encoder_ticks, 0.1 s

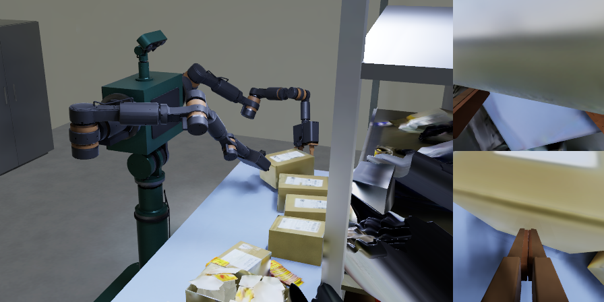R joints -3 118 123 61 -2 -12 -47, 416 232 96, 33 68 -65, 89 -45 -1, 0. L joints -135 -48 135 -93 -74 78 99, 558 404 105, 16 -44 -88, -69 60 -42, 72. Camera 948 -1675 896, -32 88 -34, 94 34 0
2010,3392,3450,2745,2027,1915,1515,0,516,1497,3588,995,1210,2933,3180,72

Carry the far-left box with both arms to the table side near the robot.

2016,3308,3498,2867,1931,1878,1494,0,575,1544,3607,833,1261,2905,3006,72
